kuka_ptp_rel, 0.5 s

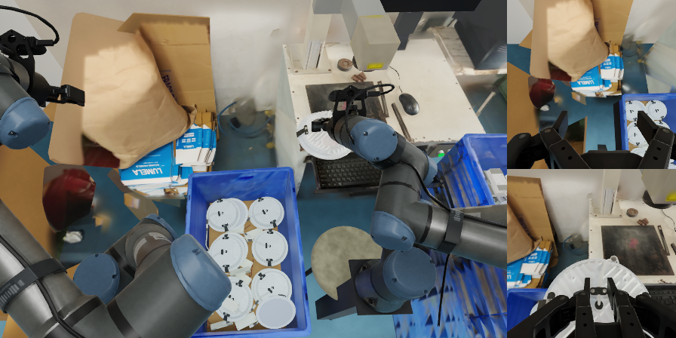R joints -23 -53 -135 -58 50 55, 397 -218 312, 71 4 -70, 5 -100 0, 24. L joints -45 -55 -110 -84 71 40, 376 456 428, 47 2 -88, 2 -100 -1, 87. Camera -143 6 1007, 49 -1 -87, -2 -100 0

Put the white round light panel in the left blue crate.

R: PTP_REL {A1 3.10, A2 -6.59, A3 -1.77, A4 6.30, A5 -0.67, A6 2.99}
R: GRIP(0.0)
